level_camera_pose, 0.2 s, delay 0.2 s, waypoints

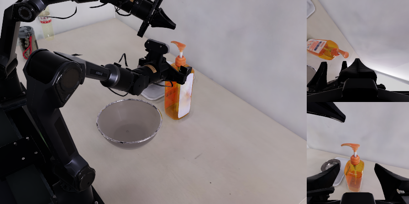R 69 520 833, 58 24 78, 80 0 -60, 102. L 56 408 889, 89 45 -10, 44 -89 -6, 0. Camera 763, 0 63 78, 100 -1 0
R517630458558524578580500440102 L514602472589545490544411494000

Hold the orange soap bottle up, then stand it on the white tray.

R517630459558524578580500441102 L515602472589544489543410495000
